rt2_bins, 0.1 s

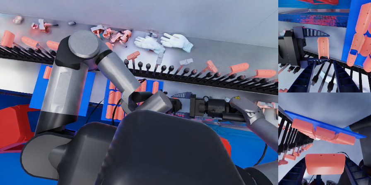R 240 -133 99, -8 91 -41, -93 -22 -30, 75. L 237 -110 162, 27 -37 -89, -8 91 -41, 44. Camera 122 20 864, 18 4 -98, 23 -97 0

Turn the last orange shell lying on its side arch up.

0 129 128 128 130 93 143 93 128 128 129 128 128 128 144
